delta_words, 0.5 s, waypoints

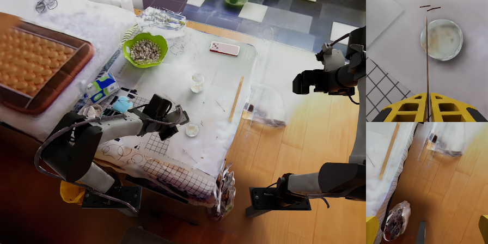R 407 529 428, 0 89 46, 100 1 -2, 94. L -36 788 427, 47 83 31, 40 12 -91, 1. Camera 849, 0 87 50, 100 0 0

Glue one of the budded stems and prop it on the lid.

R right 0 L left 4 down 30 near 16 tipnear 6 close 1
